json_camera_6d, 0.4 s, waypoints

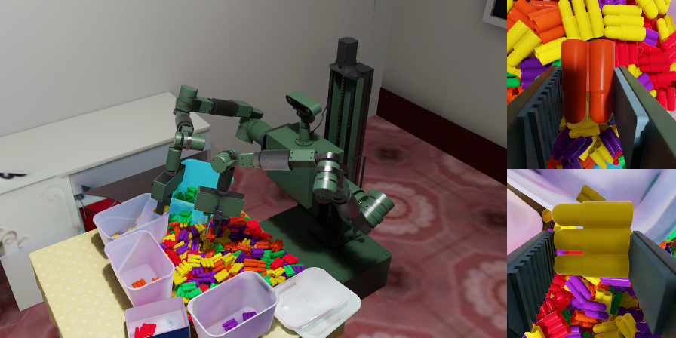R -317 135 1793, -26 82 52, 32 -43 84, 42. L -142 209 1726, -25 87 42, -97 -19 -18, 28. Base. Camera 1306, 0 -83 -56
{"right": {"position": [-0.317, 0.135, 1.793], "rotation": [-0.911, -0.384, 0.153, 0.324, -0.434, 0.841], "gripper": 0.042}, "left": {"position": [-0.142, 0.209, 1.726], "rotation": [0.076, 0.446, -0.892, -0.965, -0.192, -0.178], "gripper": 0.028}, "base": [0.000, 0.000, 0.000]}

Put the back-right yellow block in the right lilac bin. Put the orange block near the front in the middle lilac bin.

{"right": {"position": [-0.385, 0.124, 1.801], "rotation": [-0.744, -0.424, 0.516, 0.640, -0.231, 0.733], "gripper": 0.029}, "left": {"position": [-0.207, 0.211, 1.683], "rotation": [-0.173, 0.387, -0.906, -0.939, -0.344, 0.033], "gripper": 0.013}, "base": [0.000, 0.000, 0.000]}
